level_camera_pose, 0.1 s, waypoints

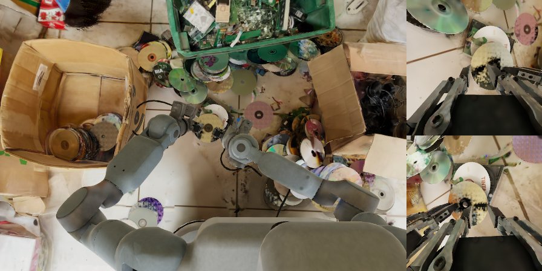R 51 1287 245, -24 91 34, 86 36 -36, 36. L -27 1288 282, 36 90 26, 90 -26 -36, 37. Camera 1347, -1 98 18, 100 1 0
R513822311476591534586536464036 L493822321536590526590474464037

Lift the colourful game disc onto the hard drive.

R514822316475590535586537465035 L497823323537590524589473464036
